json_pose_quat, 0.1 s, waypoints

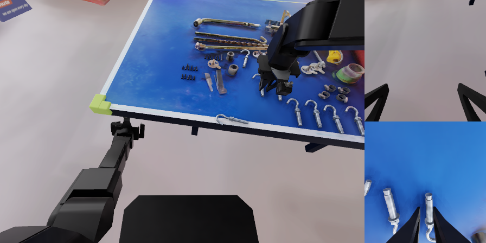R 567 -234 17, -3 0 -100, 17 99 -1, 18. L 606 282 -289, 83 11 -55, 1 -98 -18, 99. Base. Camera 219 25 407, 50 0 -87, 0 -100 0
{"right": {"position": [0.567, -0.234, 0.017], "rotation": [0.014, -0.086, -0.996, 0.002], "gripper": 0.018}, "left": {"position": [0.606, 0.282, -0.289], "rotation": [0.081, -0.879, 0.036, -0.468], "gripper": 0.099}, "base": [0.000, 0.000, 0.000]}

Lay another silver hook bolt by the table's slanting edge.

{"right": {"position": [0.572, -0.236, 0.028], "rotation": [-0.001, -0.079, -0.997, -0.003], "gripper": 0.028}, "left": {"position": [0.607, 0.282, -0.289], "rotation": [0.081, -0.881, 0.034, -0.464]}, "base": [0.000, 0.000, -0.001]}
